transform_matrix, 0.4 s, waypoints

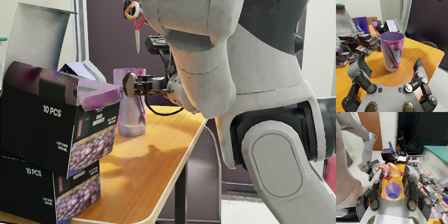R 303 -31 360, 0 100 -1, 100 0 4, 54. L 243 56 163, 77 -64 0, -64 -77 0, 119. Camera -34 892 269, 24 -95 -21, -97 -25 0
right matrix: -0.041 0.999 0.002 0.303 0.006 -0.002 1.000 -0.031 0.999 0.041 -0.006 0.360; gripper: 0.054
left matrix: 0.001 -0.642 0.766 0.243 0.003 -0.766 -0.642 0.056 1.000 0.003 0.001 0.163; gripper: 0.119

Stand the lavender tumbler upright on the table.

right matrix: -0.208 0.978 0.006 0.325 0.011 -0.004 1.000 -0.011 0.978 0.208 -0.010 0.278; gripper: 0.030
left matrix: 0.001 -0.643 0.766 0.243 0.003 -0.766 -0.643 0.056 1.000 0.003 0.001 0.163; gripper: 0.120
